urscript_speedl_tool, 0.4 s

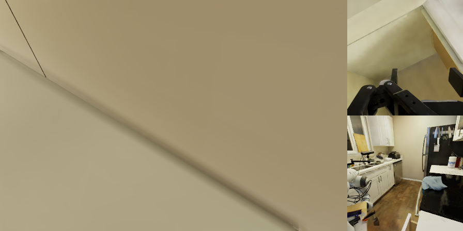R 208 1468 1488, -13 -2 99, 45 -89 4, 74. Camera 1119, 0 66 75, 100 0 0

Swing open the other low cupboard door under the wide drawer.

speedl(in_tool([-0.021, 0.009, -0.007, 0.01, -0.05, 0.06]), a=5)
rq_move(41)
